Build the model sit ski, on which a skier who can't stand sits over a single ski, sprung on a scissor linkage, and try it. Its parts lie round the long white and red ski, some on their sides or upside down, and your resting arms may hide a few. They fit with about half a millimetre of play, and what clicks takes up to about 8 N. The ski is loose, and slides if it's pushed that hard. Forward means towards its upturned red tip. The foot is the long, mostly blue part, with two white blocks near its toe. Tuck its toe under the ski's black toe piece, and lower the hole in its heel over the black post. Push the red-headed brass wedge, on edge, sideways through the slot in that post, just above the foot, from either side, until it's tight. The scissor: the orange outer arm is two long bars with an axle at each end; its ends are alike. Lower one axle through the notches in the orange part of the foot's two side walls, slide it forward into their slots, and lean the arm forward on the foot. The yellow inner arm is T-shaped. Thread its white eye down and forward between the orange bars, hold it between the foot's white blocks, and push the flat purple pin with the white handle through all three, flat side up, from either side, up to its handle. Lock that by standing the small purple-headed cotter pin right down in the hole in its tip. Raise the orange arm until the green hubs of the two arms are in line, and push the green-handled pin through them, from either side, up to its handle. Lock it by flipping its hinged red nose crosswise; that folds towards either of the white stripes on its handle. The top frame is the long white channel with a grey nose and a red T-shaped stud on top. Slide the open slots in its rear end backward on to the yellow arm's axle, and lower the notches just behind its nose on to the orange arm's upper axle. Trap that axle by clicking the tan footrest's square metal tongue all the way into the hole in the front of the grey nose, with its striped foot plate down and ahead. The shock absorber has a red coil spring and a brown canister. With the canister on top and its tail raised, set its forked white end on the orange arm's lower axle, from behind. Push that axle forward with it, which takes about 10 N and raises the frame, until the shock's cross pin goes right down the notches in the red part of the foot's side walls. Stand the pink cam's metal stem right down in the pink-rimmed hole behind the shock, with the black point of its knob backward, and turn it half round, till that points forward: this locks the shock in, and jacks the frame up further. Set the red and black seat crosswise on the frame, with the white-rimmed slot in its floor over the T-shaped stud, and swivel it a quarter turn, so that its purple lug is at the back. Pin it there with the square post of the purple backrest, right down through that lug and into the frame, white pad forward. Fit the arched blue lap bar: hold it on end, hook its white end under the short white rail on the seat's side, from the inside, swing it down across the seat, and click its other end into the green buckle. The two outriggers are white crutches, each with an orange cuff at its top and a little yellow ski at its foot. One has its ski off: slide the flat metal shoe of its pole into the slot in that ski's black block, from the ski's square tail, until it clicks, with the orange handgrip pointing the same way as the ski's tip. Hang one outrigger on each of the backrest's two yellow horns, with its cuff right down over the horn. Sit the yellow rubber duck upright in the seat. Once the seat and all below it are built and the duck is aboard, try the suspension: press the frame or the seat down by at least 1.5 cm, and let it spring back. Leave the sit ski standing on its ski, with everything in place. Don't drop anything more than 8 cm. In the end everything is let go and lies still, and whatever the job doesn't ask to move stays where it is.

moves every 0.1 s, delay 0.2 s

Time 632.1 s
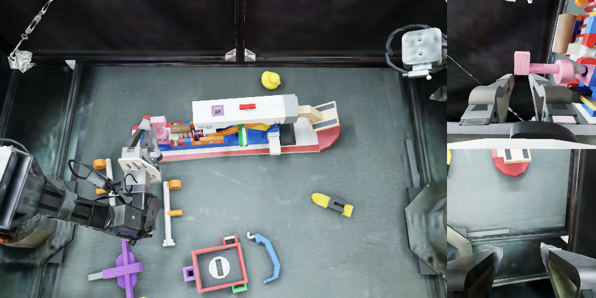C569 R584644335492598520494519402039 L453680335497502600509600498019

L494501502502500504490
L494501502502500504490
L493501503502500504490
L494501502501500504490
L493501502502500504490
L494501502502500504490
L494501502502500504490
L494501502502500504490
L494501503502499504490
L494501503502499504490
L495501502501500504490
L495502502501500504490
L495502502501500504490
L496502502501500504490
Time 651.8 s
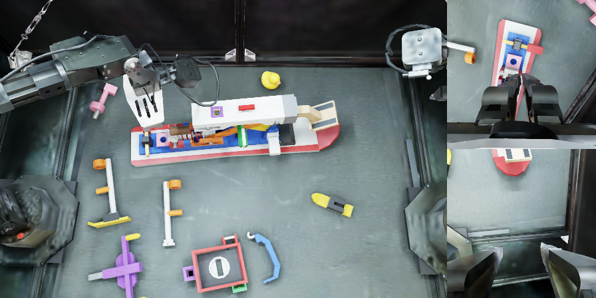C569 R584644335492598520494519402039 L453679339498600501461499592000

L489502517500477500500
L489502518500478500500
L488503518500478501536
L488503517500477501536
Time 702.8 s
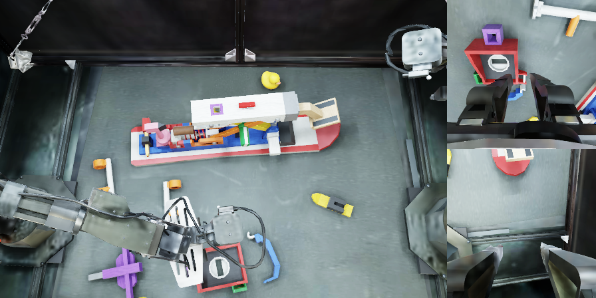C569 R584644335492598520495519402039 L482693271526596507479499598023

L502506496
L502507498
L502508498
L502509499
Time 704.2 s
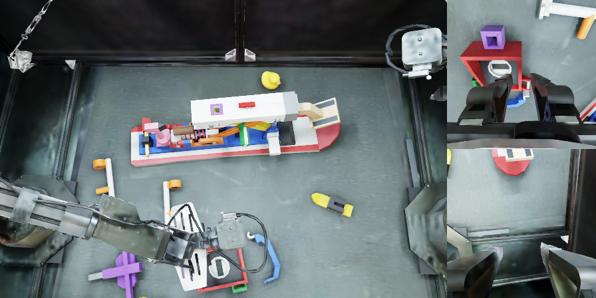C569 R584644335492598520495519402039 L484700270527596506480499598023

L503511501
L503509502
L503508502
L503507502
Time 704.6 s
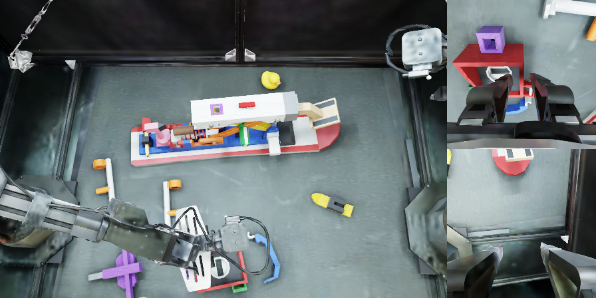C569 R584644335492598520495519402039 L485704270527596506480499598023

L502508502
L502508503
L502504504
L502501503
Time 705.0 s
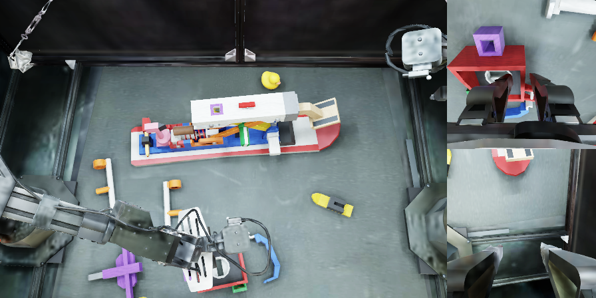C569 R584644335492598520495519402039 L486707270527596506481499598023

L501500503
L500500503
L501499504
L501499504
L501500504
L501499504
L501499504
L501499504
L501499504
L501499503
L501499503
L501499503500499500476
L500500503500499500476
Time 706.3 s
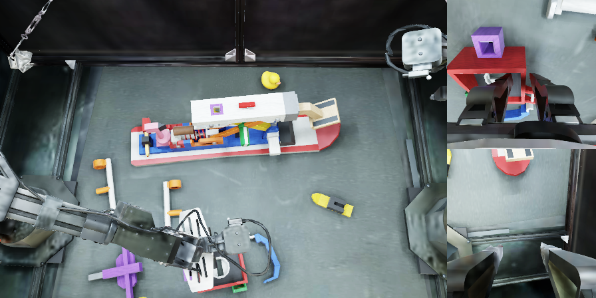C569 R584644335492598520495519402039 L486708270527596506481499598023

L501499503500500500489
L501499503500499500495
L501499503500499500495
L501499503500500500495
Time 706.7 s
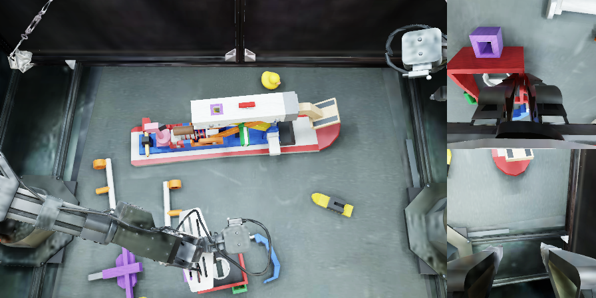C569 R584644335492598520495519402039 L486708270527596506481499598006

L501499503
L501499503
L501499503
L501499503
L501499503
L501499503
L501499502
L501499502
L502499502
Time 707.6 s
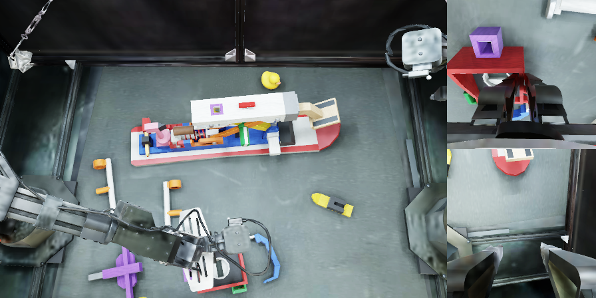C569 R584644335492598520495519402039 L485708270527596506481499598006

L502499502
L501499502
L501499503
L501499502
L501499502
L502499502
L501499502
L501494502
L502488502
L502476502
L505465502500499498495
L511448504500496497495
L515437507500493496495
L521435518499486497495
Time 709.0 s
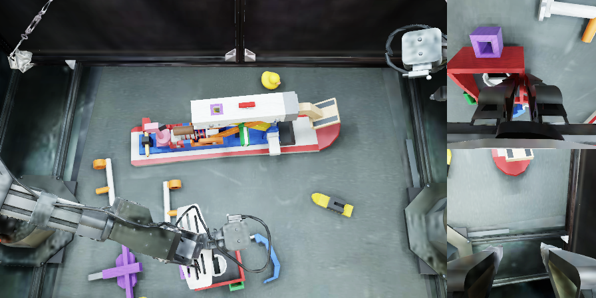C569 R584644335492598520495519402039 L485701271523597508479497598006

L525437528499480497495
L525446534499476497495
L523454536500476497495
L520466535500477498495
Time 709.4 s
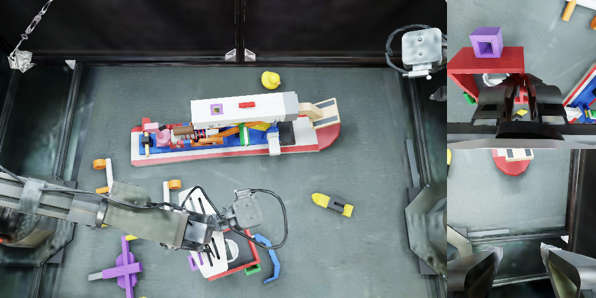C569 R584644335492598520495519402039 L491682279522597512459498591006

L518471535500478499495
L512479523500486498495
L510480524501485498495
L511479527501482498495
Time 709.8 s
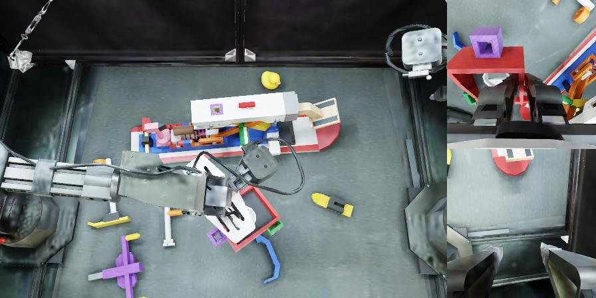C569 R584644335492598520495519402039 L496673291517597517438497578006

L511476534501478498495
L510475540501477498495
L507475540501476498495
L506475539501476497495
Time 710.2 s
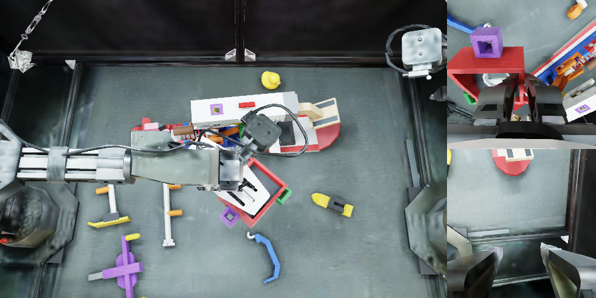C569 R584644335492598520495519402039 L499668301512597521421497561006

L503475538501476497495
L501476538502477497495
L499476537502477497495
L497477537502477497495
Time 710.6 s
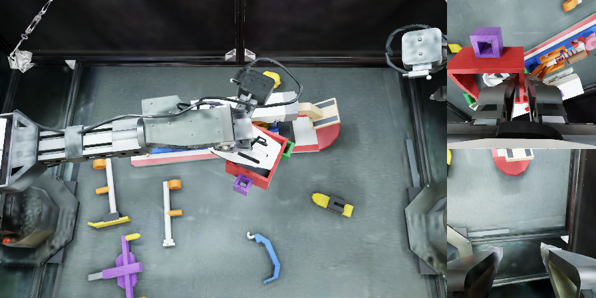C569 R584644335492598520495519402039 L500662314506597524407497536006

L495478535502477497495
L494479531501479498495
L495482524501484498495
L496487520502487498495
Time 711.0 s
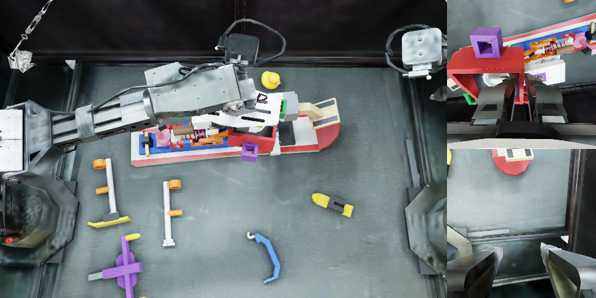C569 R584644335492598520495519402039 L498657326500597526400497509006

L497490516502488497495
L497491515502489497495
L498492510502493498495
L499495507502496498495
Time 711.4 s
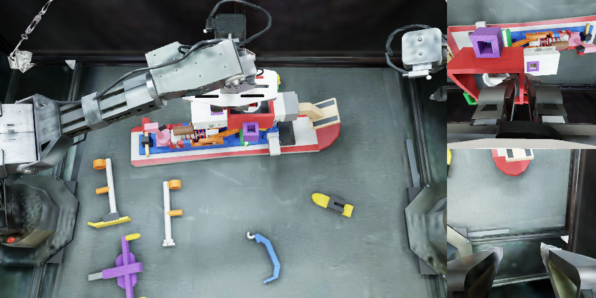C569 R584644335492598520495519402039 L497656332497596526400498495006

L501498504502498498495
L501501502
L499502502
L499502502
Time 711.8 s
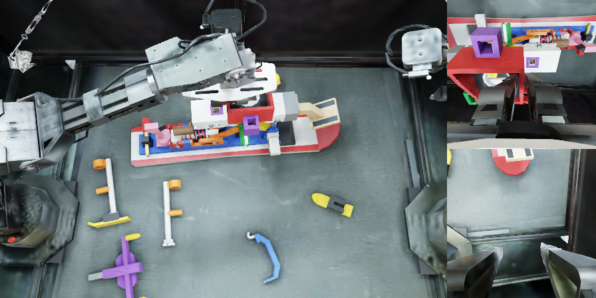C569 R584644335492598520495519402039 L497657334496596527400498492006

L499500502
L498499501
L498496501
L498492501
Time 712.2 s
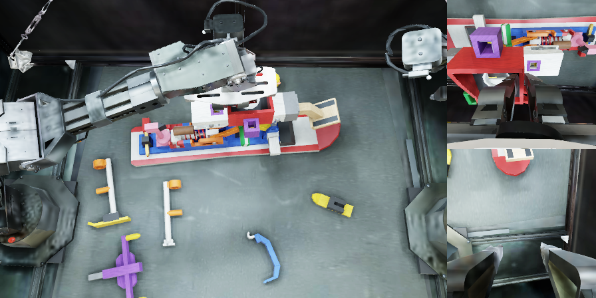C569 R584644335492598520495519402039 L497660334496596527400497492006

L499490501501498497495
L498491501501498498495
L499491501501499498495
L499491501
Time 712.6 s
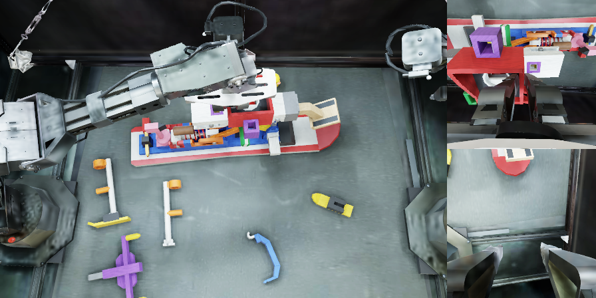C569 R584644335492598520495519402039 L497660334495596527400497492006

L499490501501499497495
L499490500501499497495
L499491500
L498490501
L498490501
L499490501
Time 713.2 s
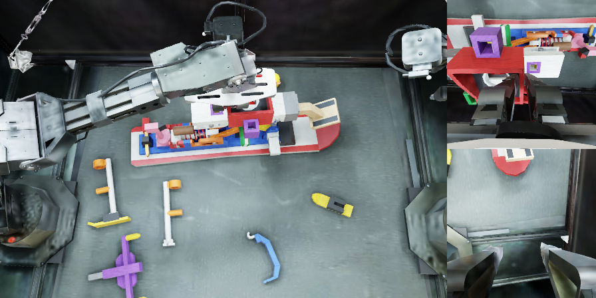C569 R584644335492598520495519402039 L497661334496596526400498492006

L499490500
L499489500
L499490500
L499489500
L499490500
L498485500502499497495
L497481500502499496495
L498481500502499496495
L498481500502499496495
L499485500502499497495
L499487500502499497495
L500489500502499497495
L500492500
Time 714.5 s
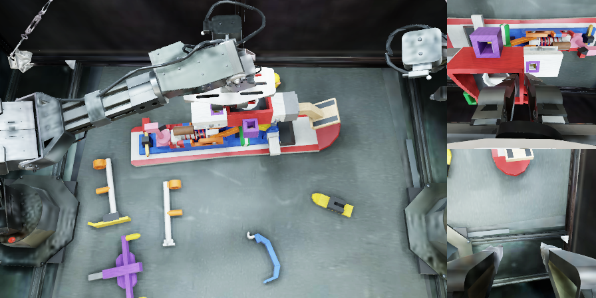C569 R584644335492598520495519402039 L496660334495596526400498491006

L500492500
L499490500
L499490500
L499489500
L499489500
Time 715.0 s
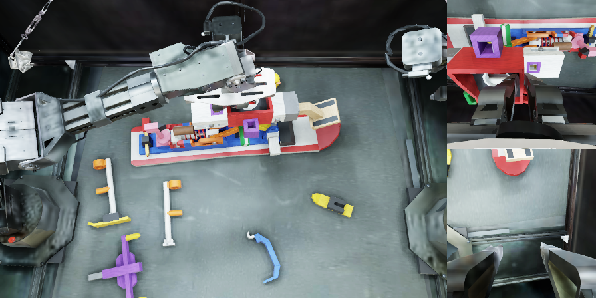C569 R584644335492598520495519402039 L496661334496596527400498491006

L499489500
L499489500
L499489500
L499489499
L499489499
L499490499
L499490499
L499490499
L499490499
L500493499
L500496498
L500498499
L500499499
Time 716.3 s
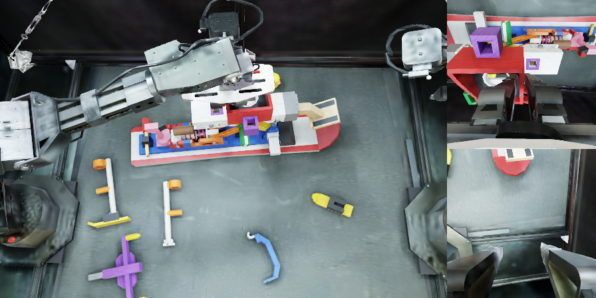C569 R584644335492598520495519402039 L496658334497596528400500490006

L501499498
hold
L501498499
L501499498
hold
L501498499
L501498499
L501499498
L501498498
L501499498
hold
L501498498
hold
L500500499500501501495
L501502499
L502503499
L501505500
L502507500
L501508499
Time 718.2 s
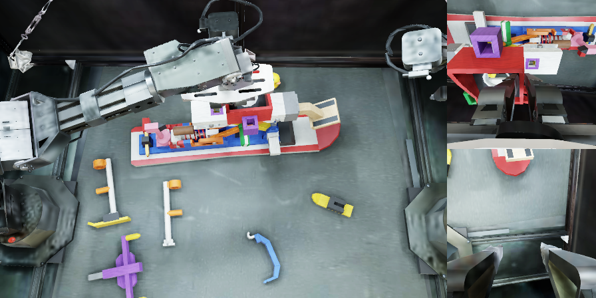C569 R584644335492598520495519402039 L496659335497596528400500490006

L501508500
L501507500
L501505500
L500503500
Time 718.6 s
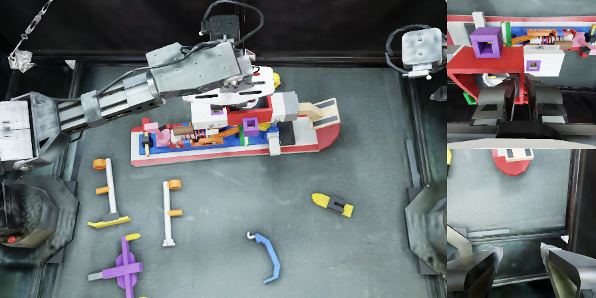C569 R584644335492598520495519402039 L496661335497596528400500491006

L500503499
hold
hold
hold
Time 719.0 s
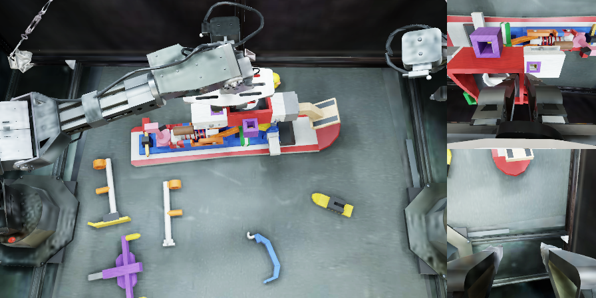C569 R584644335492598520495519402039 L496661335497596528400499491006

hold
L501502499
L501504499
L501505499
L500506499
L501506498
L501505498
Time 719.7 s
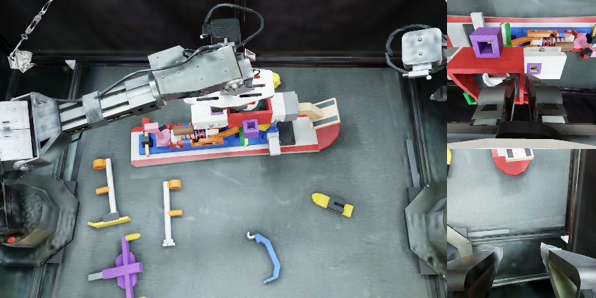C569 R584644335492598520495519402039 L496663335497596528400499491006

L500505499
L500505499
L500505499
L501504499
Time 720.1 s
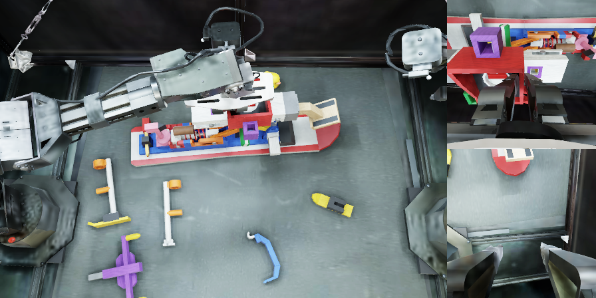C569 R584644335492598520495519402039 L496665335496596528400499491006

L501502499
L501502499
L500502499
L500502500
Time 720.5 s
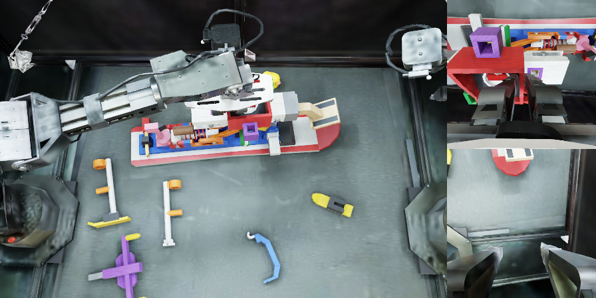C569 R584644335492598520495519402039 L496666335497596528400500491006

L501502499
L500502499
L500502499
L500502499
L500503499
L501503499
L500503500
L501502499
L501502499
L500503500
L500503499
L501502499
L500502502501508501495
L499502505501515502495
L498501507501520502495
L497502509500520501495
L498502510500520501495
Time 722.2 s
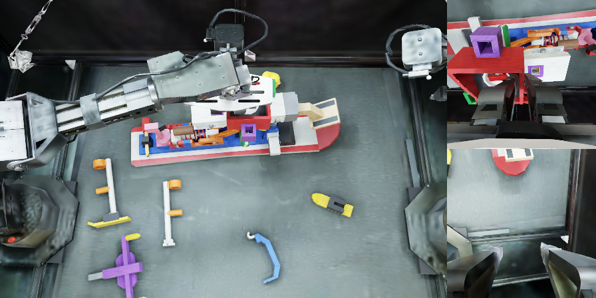C569 R584644335492598520495519402039 L496666335500596529400499506006

L499502510500520501495
L499501509500521501495
L500502509499521501495
L500502510500520501495
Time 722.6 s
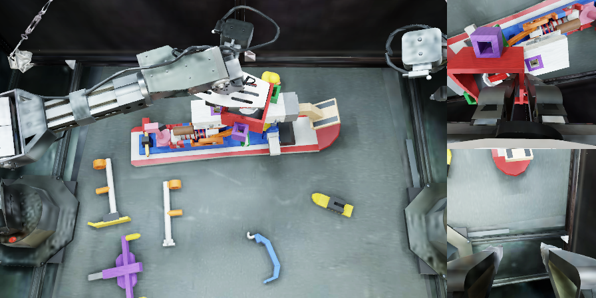C569 R584644335492598520495519402039 L496665338507596529405498532006

L500502509500520501495
L501502509500520500495
L501502509499520501495
L503502509499520501495
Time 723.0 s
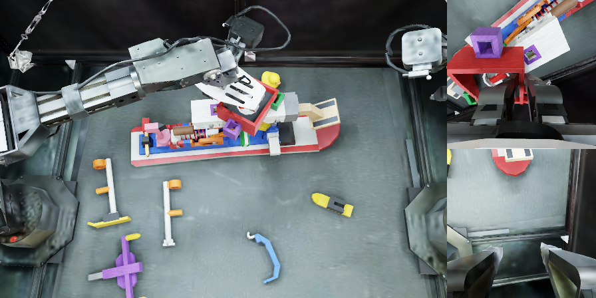C569 R584644335492598520495519402039 L496665340514596526417497555006

L503502509499520501495
L504502510500520500495
L505502509500520500495
L506502508499520500495
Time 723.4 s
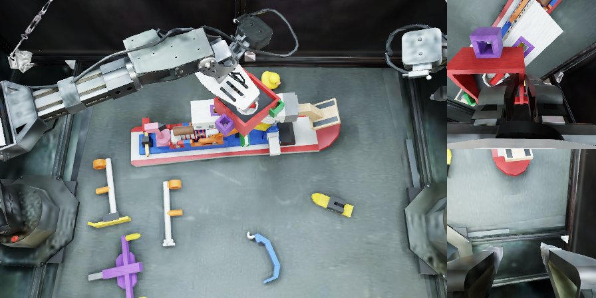C569 R584644335492598520495519402039 L497665343519596522434496575006

L506502508499520501495
L507502509499520501495
L508503508499520500495
L509503508499520500495
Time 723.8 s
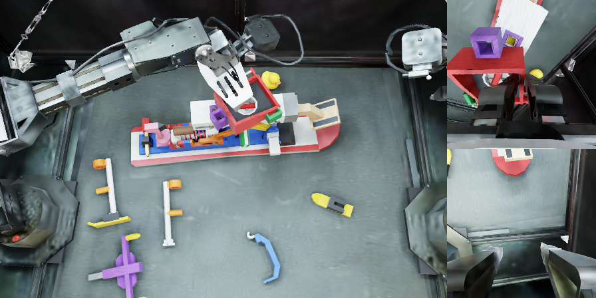C569 R584644335492598520495519402039 L498665345523596517455495589006

L509503508499520500495
L509502507499520501495
L509503506499520501495
L507503504499512500495
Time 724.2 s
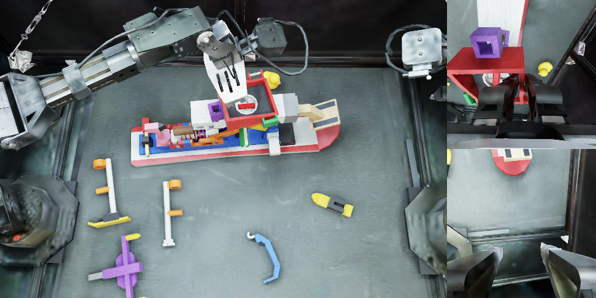C569 R584644335492598520495519402039 L501665346526596510480495598006

L504502503499505500495
L503503503
L503504503
L502503503
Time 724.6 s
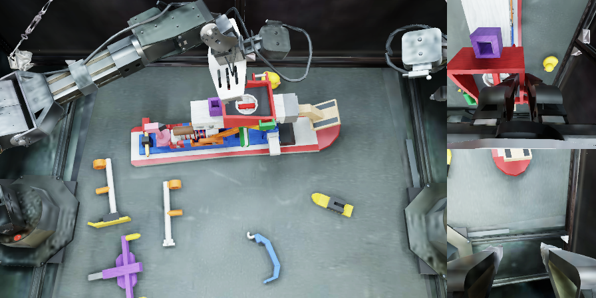C569 R584644335492598520495519402039 L502665347526596508490495599006

L502503503
L502503503
L503503502
L503503502
L502503503
L502503503
L502503503
L502502503
L502503503
L502502503
L502502502
L502503502
L501502502
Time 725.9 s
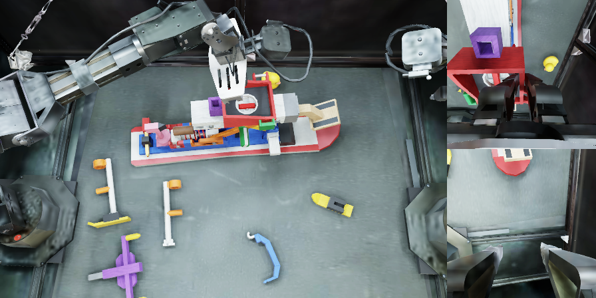C569 R584644335492598520495519402039 L502665347526596507491495599006

L502502501
L502502501
L500502500
L499500499
L499500499501500500514
L499500499501500500511
L499500498500500500507
L499499497
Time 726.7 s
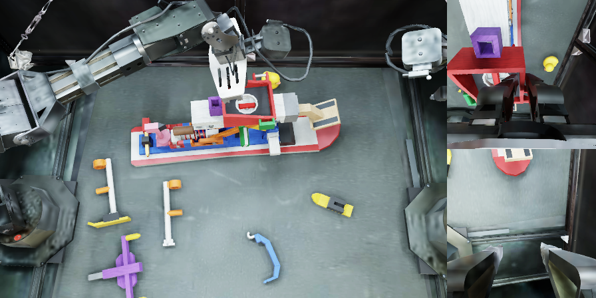C569 R584644335492598520495519402039 L502666347526596508491495599016

L500499497
L500499497
L500499497
L500499497
L499499498
L500499497
L500499497
L499499498
L500499497
L500499497
L500499497
L500499497
L500499497
L500499497
L500499498
L500499498
L500498498
L500498498
L500498498
L498491499
L497485497
L494468496
L492453494
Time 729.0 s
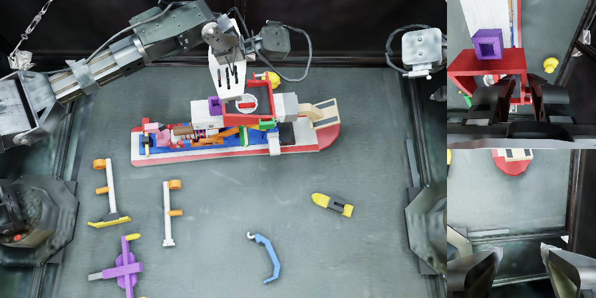C569 R584644335492598520495519402039 L501665347524597506491496599016

L495455482500499498500
L497464471499498499500
L501472461498499500500
L503480469
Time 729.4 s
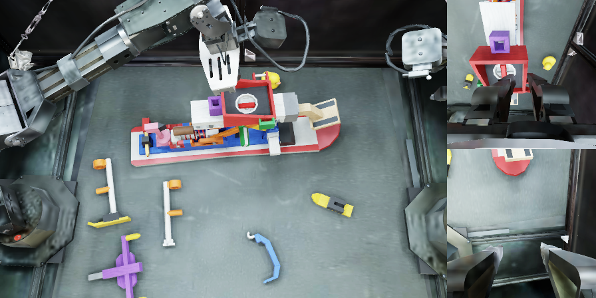C569 R584644335492598520495519402039 L497653343524597506489497599016

L503489469499501500500
L502497467499499501500
L501500459498499501500
L502502465
